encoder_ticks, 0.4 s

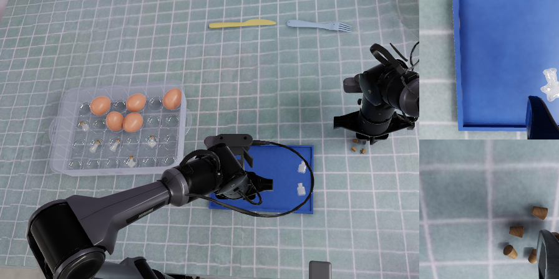R joints 28 111 -72 1 53 29, 319 -132 26, -2 -1 -100, -5 -100 1, 7. L joints -49 87 -46 14 50 -54, 203 131 44, 12 1 -99, -3 -100 -1, 27. Camera -30 7 863, 38 21 -90, 6 -98 -21
2362,3311,1234,2056,2651,2382,7,1487,3040,1525,2212,2619,1433,27

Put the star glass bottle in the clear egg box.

2362,3311,1234,2056,2651,2382,3,1483,3048,1529,2219,2606,1432,27
